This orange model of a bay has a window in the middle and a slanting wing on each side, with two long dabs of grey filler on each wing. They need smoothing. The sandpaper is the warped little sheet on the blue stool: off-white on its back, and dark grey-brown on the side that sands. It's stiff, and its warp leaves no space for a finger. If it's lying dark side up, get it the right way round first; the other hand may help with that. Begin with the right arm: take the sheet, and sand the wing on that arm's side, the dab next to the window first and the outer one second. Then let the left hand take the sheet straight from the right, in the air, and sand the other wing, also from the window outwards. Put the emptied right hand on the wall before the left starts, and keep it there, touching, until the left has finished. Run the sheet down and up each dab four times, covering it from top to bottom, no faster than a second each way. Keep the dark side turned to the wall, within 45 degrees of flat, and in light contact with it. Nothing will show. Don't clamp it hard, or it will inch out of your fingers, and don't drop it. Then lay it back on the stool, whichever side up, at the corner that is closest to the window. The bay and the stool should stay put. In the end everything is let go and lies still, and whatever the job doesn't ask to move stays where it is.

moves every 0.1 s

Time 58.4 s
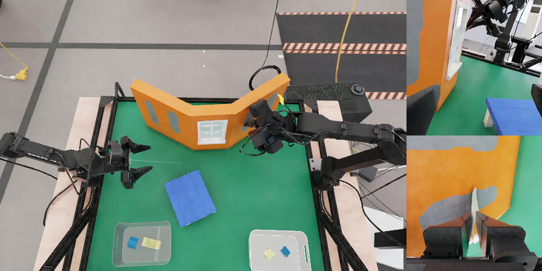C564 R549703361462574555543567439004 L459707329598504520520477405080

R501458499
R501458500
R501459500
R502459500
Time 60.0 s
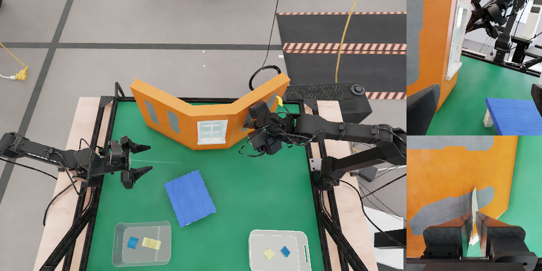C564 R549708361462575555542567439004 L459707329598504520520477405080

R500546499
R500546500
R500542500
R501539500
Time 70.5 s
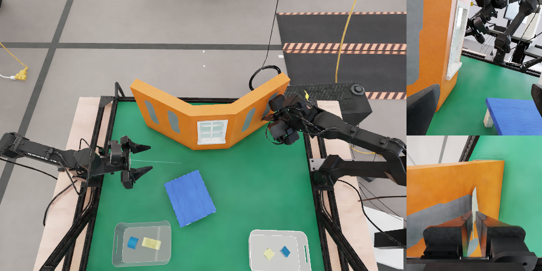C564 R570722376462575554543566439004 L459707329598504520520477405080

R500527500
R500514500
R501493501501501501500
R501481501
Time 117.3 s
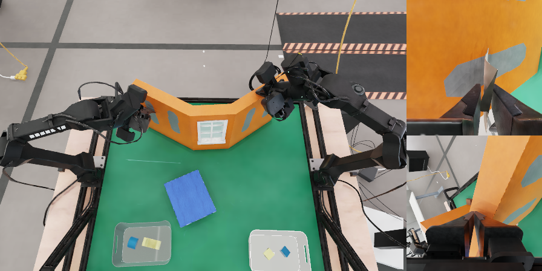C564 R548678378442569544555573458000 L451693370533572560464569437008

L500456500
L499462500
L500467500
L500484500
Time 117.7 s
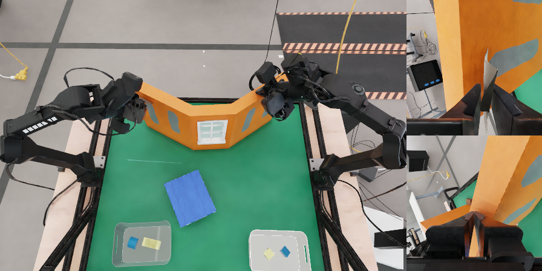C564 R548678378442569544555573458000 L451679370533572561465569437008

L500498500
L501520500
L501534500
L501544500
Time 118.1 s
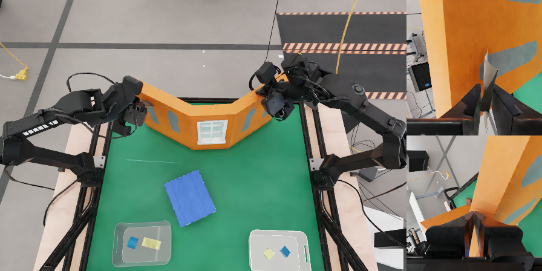C564 R548678378442569544555573458000 L450686370534571561466570437008

L501546500
L501547500
L501546500
L501547500
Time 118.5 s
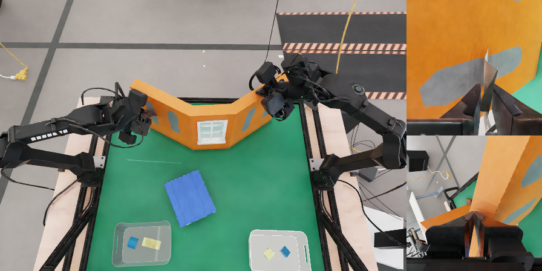C564 R548678378442569544555573458000 L451700370535571561466570438008

L500547500
L500546500
L500548500
L500545501
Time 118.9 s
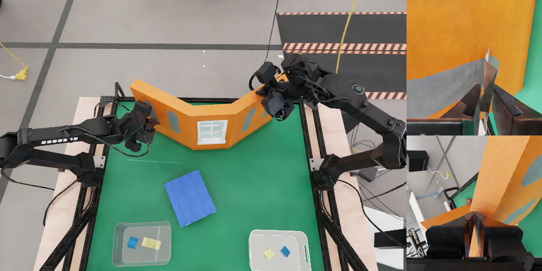C564 R548678378442569544555573458000 L451719370536571561467571438008

L499543501
L499529501
L499516501
L499494500
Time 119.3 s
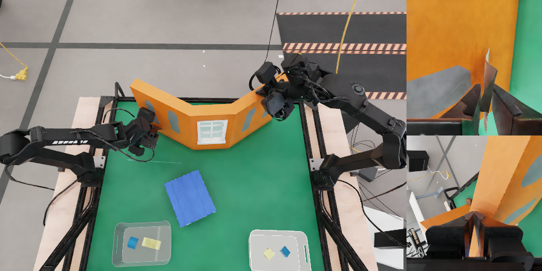C564 R548678378442569544555573458000 L451730370534572561465569437008

L499478500
L500464499
L500458499
L501454499
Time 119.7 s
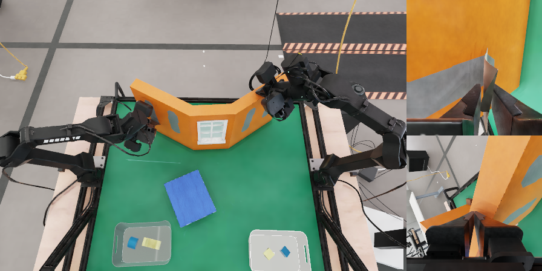C564 R548678378442569544555573458000 L451716370533573560464569437008

L500456499
L500455499
L500455500
L500455500
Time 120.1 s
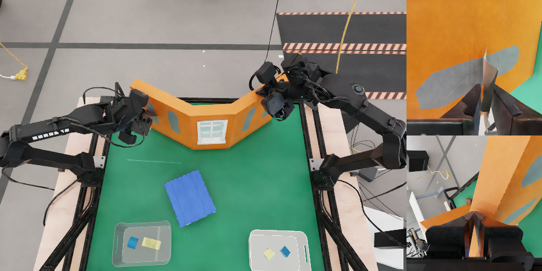C564 R548678378442569544555573458000 L451699370533573560464569437008

L499455500
L499455500
L500456500
L500467500
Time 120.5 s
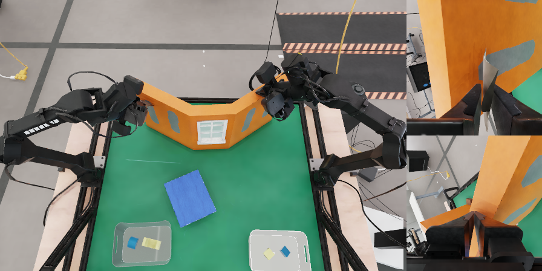C564 R548678378442569544555573458000 L450682370533572560464569437008

L501476500
L501489500
L500496500
hold
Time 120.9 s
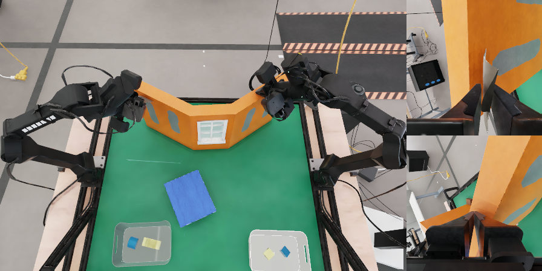C564 R548678378442569544555573458000 L451677370533572561465569437008

hold
L500507500
L500514500
L501528500
L501541500
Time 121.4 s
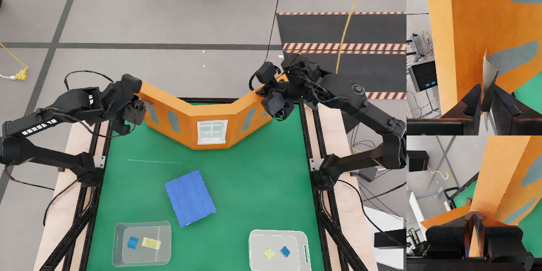C564 R548678378442569544555573458000 L450684370534571561466570437008

L501546500
L501545500
L501546500
L501547500
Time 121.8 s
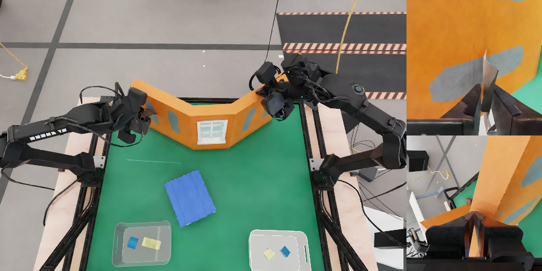C564 R548678378442569544555573458000 L451698370535571561466570437008

L501545500
L500545500
L500546501
L500545501
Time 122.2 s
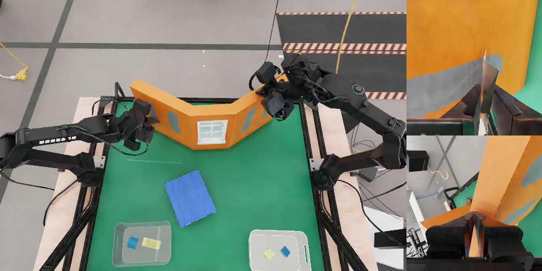C564 R548678378442569544555573458000 L451717370535570561467571438008

L500542500
L500540500
L500522500
L500507500
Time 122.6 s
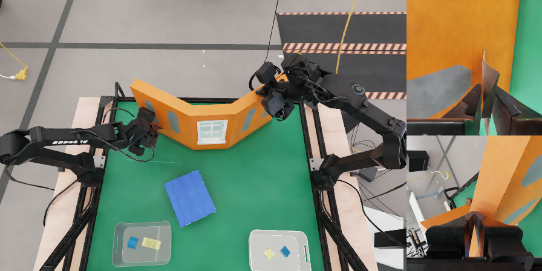C564 R548678378442569544555573458000 L451730370534572561466570437007

L500487500
L499474499
L500462499
L500459499
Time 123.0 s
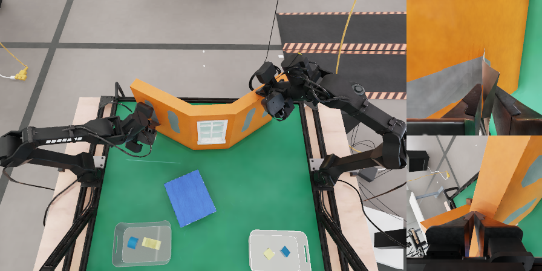C564 R548678378442569544555573458000 L451719370533572561465569437007

L500457498
L499458499
L500457499
L499458499
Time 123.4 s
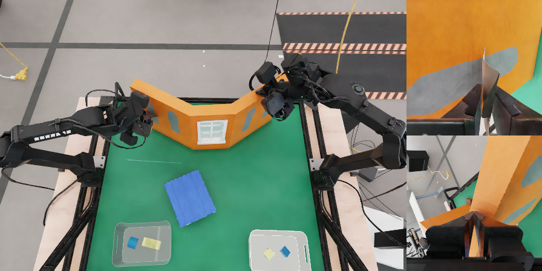C564 R548678378442569544555573458000 L451702370533572561465570437007

L499458499
L499459499
L500459499
L500460499
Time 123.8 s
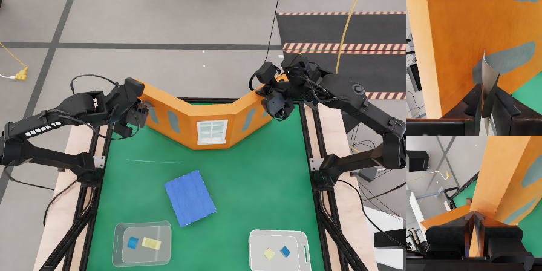C564 R548678378442569544555573458000 L451687370533572561466570437007

L500469499
L500479499
L500498499
L500512499
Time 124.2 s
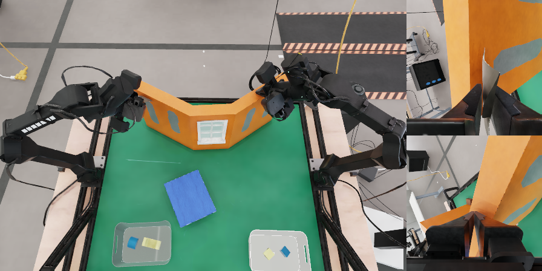C564 R548678378442569544555573458000 L451678370533572561466570437007

L501529499
L501538498
L501544499
L501543499
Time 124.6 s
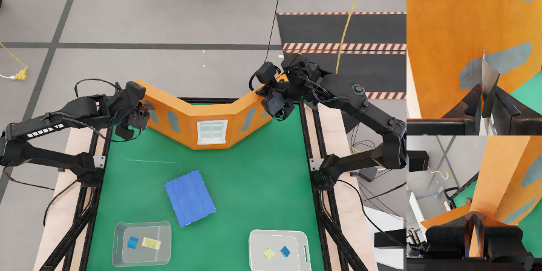C564 R548678378442569544555573458000 L451691370533572561465570437007

L501542499
L501544499
L501543499
L501543499
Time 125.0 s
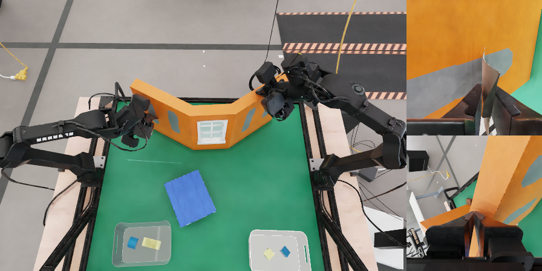C564 R548678378442569544555573458000 L451710370533572561466570437007

L500543500
L501544499
L501541499
L501537500
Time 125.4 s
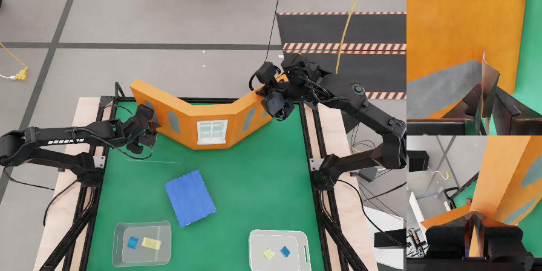C564 R548678378442569544555573458000 L451724370534572561465570437007

L501521500
L500508500
L500488500
L500474500
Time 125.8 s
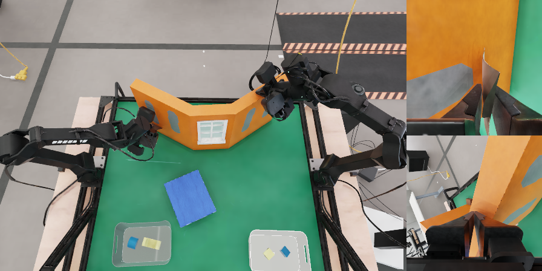C564 R548678378442569544555573458000 L451729370533572561465569437007

L500462499
L499457499
L499457499
L499458499
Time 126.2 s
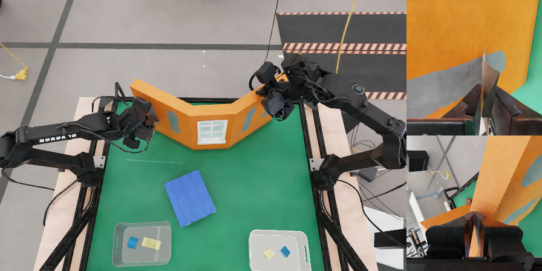C564 R548678378442569544555573458000 L451710370533572561465569437007

L500457498
L500458499
L499459499
L499459499
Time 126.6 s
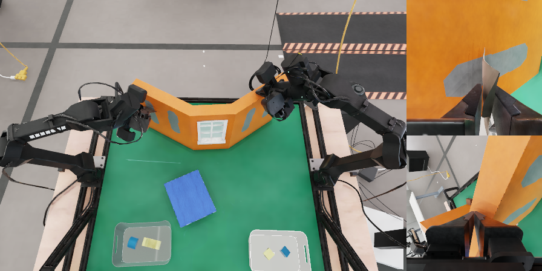C564 R548678378442569544555573458000 L451693370533572561466570437007

L500459499
L499459498
L500469499
L500478499
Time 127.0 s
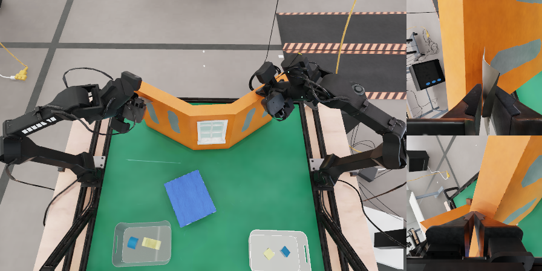C564 R548678378442569544555573458000 L451678370533571561466570437007

L500492499
L500498499
hold
hold
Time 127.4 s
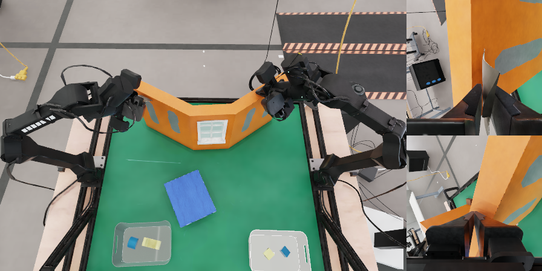C564 R548678378442569544555573458000 L450677371533572561466570437007

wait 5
L501500501
L502500502
L501499502
L502499502
L500500500
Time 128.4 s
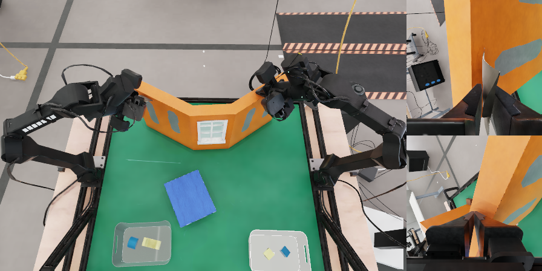C564 R548678378442569544555573458000 L451677371533572561465569437007

L500500500
hold
hold
L501499501
L501500502
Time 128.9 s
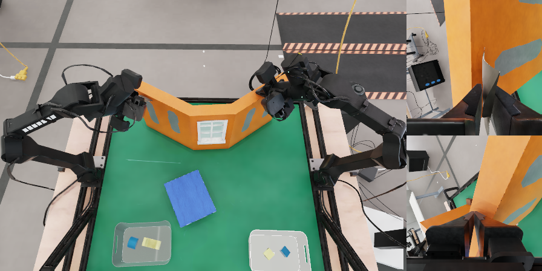C564 R548678378442569544555573458000 L451677371533572561465569437007

hold
hold
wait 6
L501508500
L500515501
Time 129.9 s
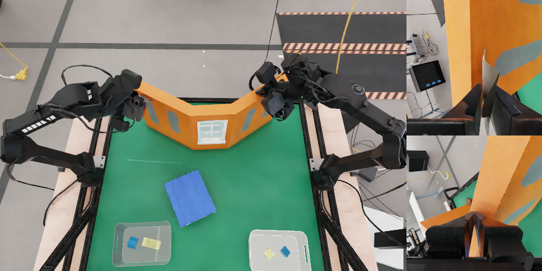C564 R548678378442569544555573458000 L451678371534572561466570437007

L501529500
L500540501
L500546501
L500544501
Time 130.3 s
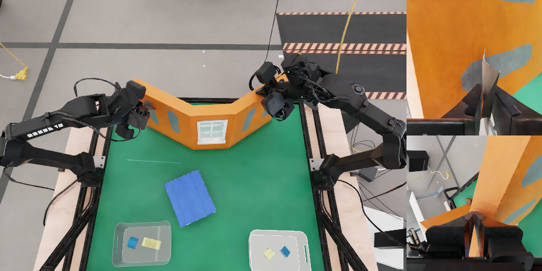C564 R548678378442569544555573458000 L451693371534572561465570437007

L500545500
L500544501
L500544501
L499544501
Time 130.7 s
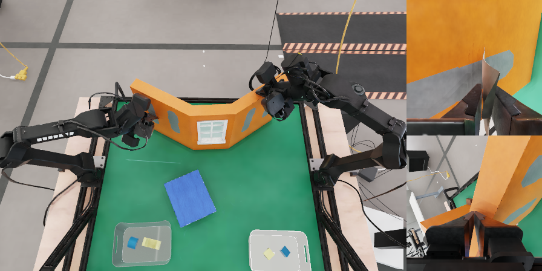C564 R548678378442569544555573458000 L451708371534572561465570437007

L500544501
L500544500
L500540501
L500537500
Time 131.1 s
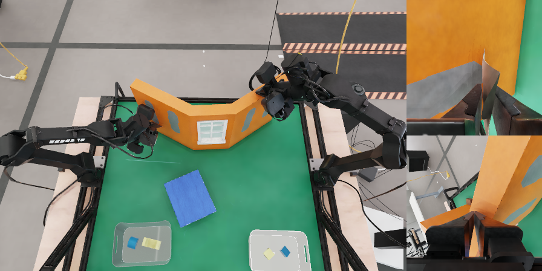C564 R548678378442569544555573458000 L452727371534572561465569437007

L500520501
L499507502
L500487501
L500473500
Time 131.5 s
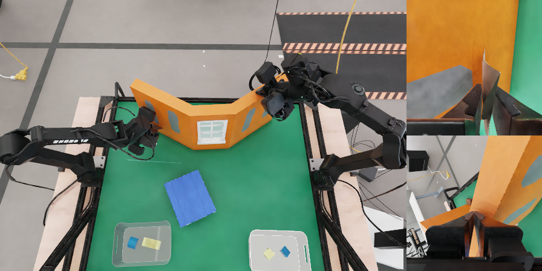C564 R548678378442569544555573458000 L451728371533573560464569437007

L500460500
L499456500
L499455500
L499456501
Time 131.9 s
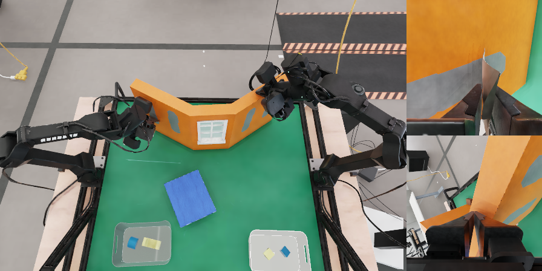C564 R548678378442569544555573458000 L451713371533573560464569437007

L499456500
L500456500
L500456500
L499457501
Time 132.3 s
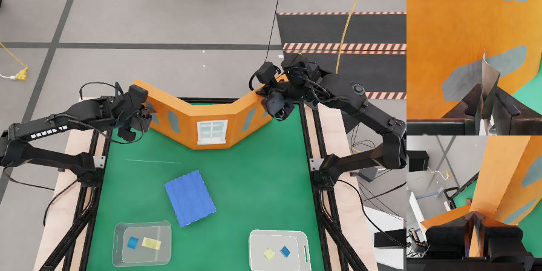C564 R548678378442569544555573458000 L451694371533572560465569437007

L499457501
L499457500
L500467500
L499477501
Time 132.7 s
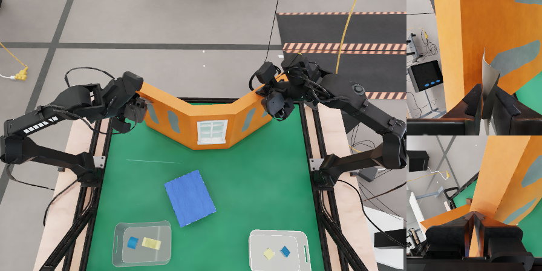C564 R548678378442569544555573458000 L451680371534572561465569437007

L500496501
L500509500
L500527500
L500538500
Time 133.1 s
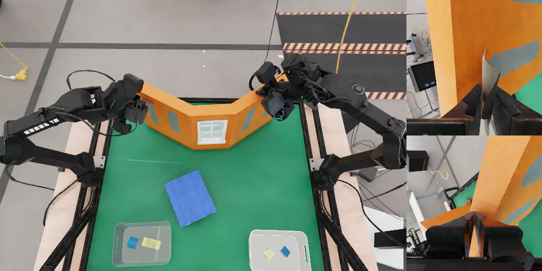C564 R548678378442569544555573458000 L451682371534572561465570437007

L500544501
L501544501
L501543500
L500544500
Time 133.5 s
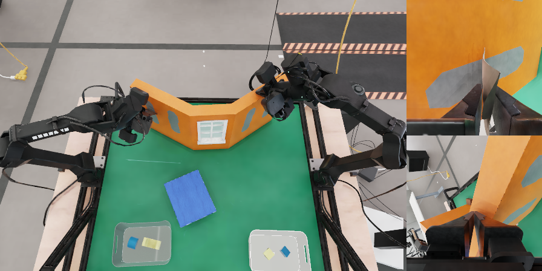C564 R548678378442569544555573458000 L451702371534572561465569437007

L500544501
L500544500
L500544500
L500543501
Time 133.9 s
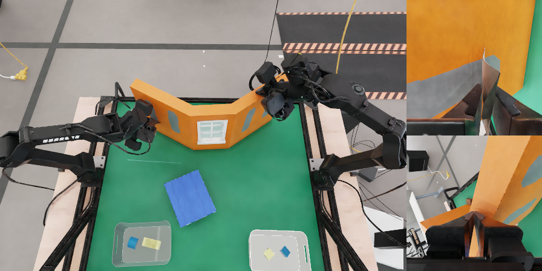C564 R548678378442569544555573458000 L452719371534572561465570437007

L500540501
L500537500
L500521501
L499508501
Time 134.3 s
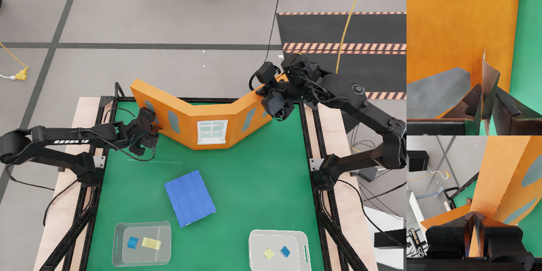C564 R548678378442569544555573458000 L452730371534572561465569437007

L499486501
L499473501
L500461501
L499457500
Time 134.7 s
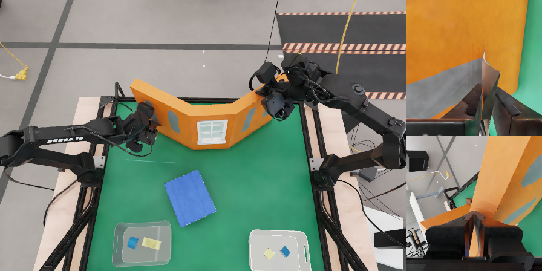C564 R548678378442569544555573458000 L451720371533573560464569437007

L499455500
L499456500
L499456501
L499456501
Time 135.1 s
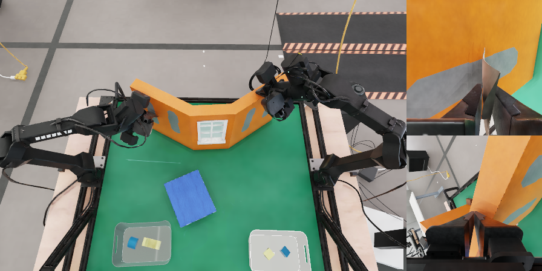C564 R548678378442569544555573458000 L451702371533572560465569437007

L499457500
L500457500
L500456500
L499457501
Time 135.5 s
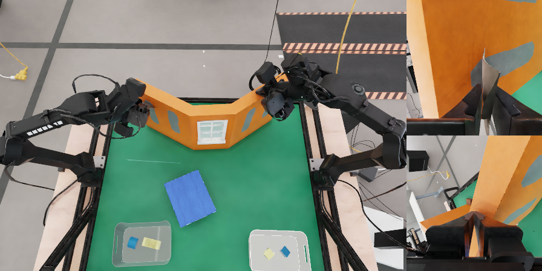C564 R548678378442569544555573458000 L451686371533573560464569437007

L499467501
L500477501
L500489501
L500495500
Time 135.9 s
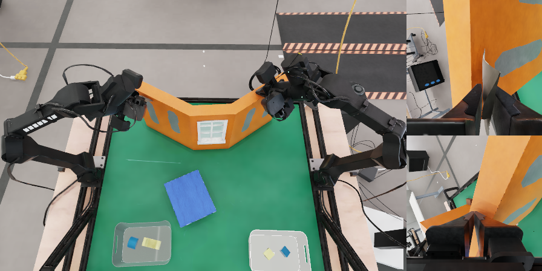C564 R548678378442569544555573458000 L451678371533572561465569437007

hold
hold
hold
hold
L495499495
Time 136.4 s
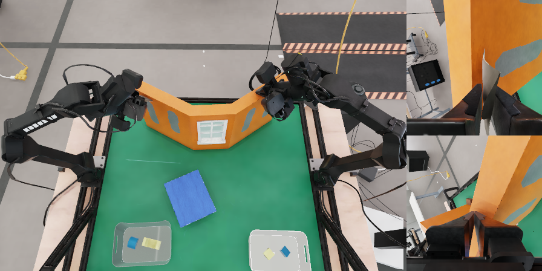C564 R548678378442569544555573458000 L451677371533572561465569437007

L490499489500498500500
L489500482500499500500
L491502478
L505510475498510503500
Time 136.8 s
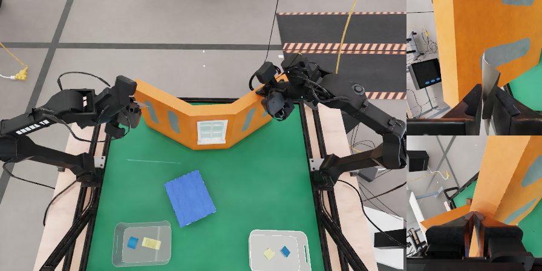C564 R548678378442569544555573458000 L448677364534572561465570437007

L519516473497519507500
L532525464496531511500
L539530455495539513500
L542532449494545512500
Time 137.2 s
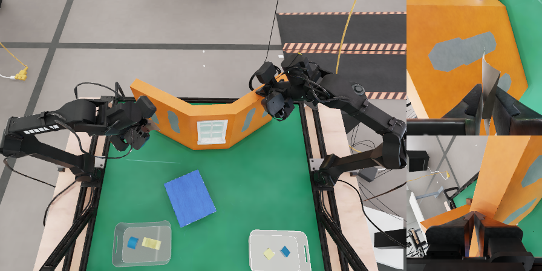C564 R548678378442569544555573458000 L459686351543579543436560452007

L541532446494547511500
L538529450495547508500
L535527456496545505500
L535528460495548501500
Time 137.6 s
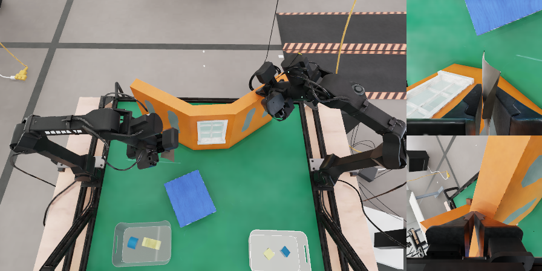C564 R548678378442569544555573458000 L476699330549587501413549504007

L536531461494552499500
L535529467494551493500
L534526473494547488500
L530523484495531488500
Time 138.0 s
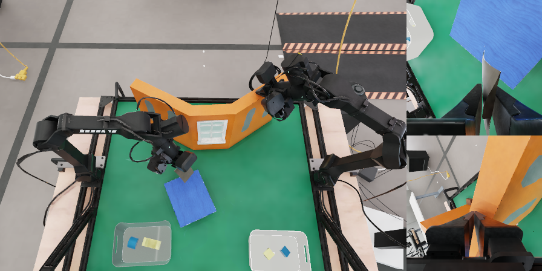C564 R548678378442569544555573458000 L490710318545580461438559551007

L527521492497518489500
L517526494499507495500
L508532492
L502525494
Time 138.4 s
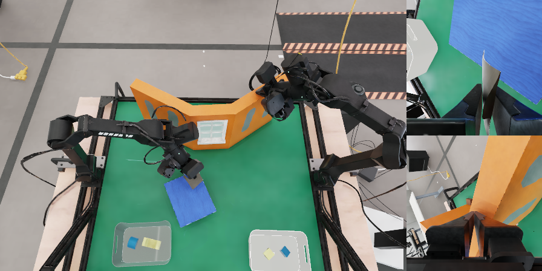C564 R548678378442569544555573458000 L496720315545577455448564556007

L500516498
L500508499
L500506500
L499503500
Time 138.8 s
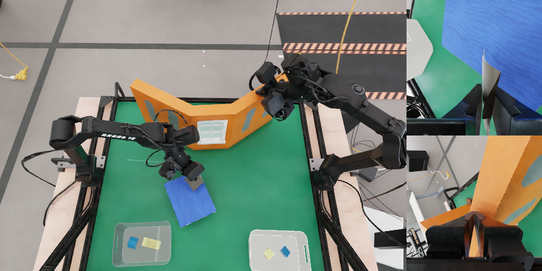C564 R548678378442569544555573458000 L497724315545577455447564556007

L499502500
hold
hold
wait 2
L499500499499500500522
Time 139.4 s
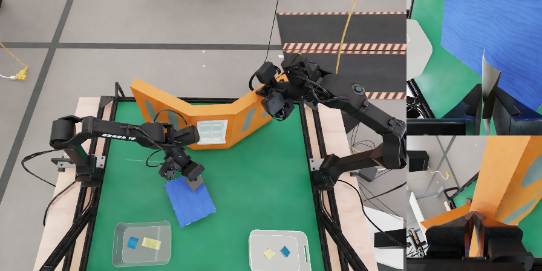C564 R548678378442569544555573458000 L497725315545577455447564556010

L500499500499500500522
L500500500500500500515
hold
hold
